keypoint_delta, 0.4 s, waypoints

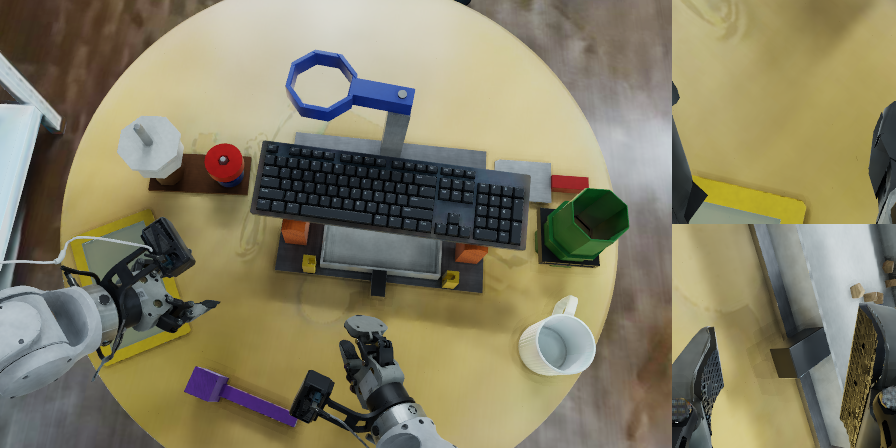R 25 818 100, -38 46 81, 34 -74 58, 51. L -203 767 165, 57 71 42, 59 0 -81, 70. Camera 918, 0 95 31, 100 0 0

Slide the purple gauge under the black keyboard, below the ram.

R472478469444507421456552463 L500500500503500496497500503
